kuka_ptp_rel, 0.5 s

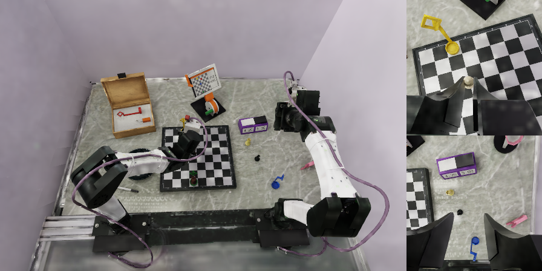R joints -3 68 65 -44 -1 1, 313 -318 225, 69 -3 -72, -5 -100 -1, 52. L joints -51 94 47 9 -33 -17, 319 43 93, 84 -18 -52, -26 -96 -8, 13. Camera -173 22 953, 52 -4 -86, -4 -100 2

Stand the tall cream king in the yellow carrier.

R: GRIP(51.9)
L: PTP_REL {A1 3.01, A2 4.15, A3 0.17, A4 6.17, A5 -2.16, A6 -1.76}
L: GRIP(0.0)
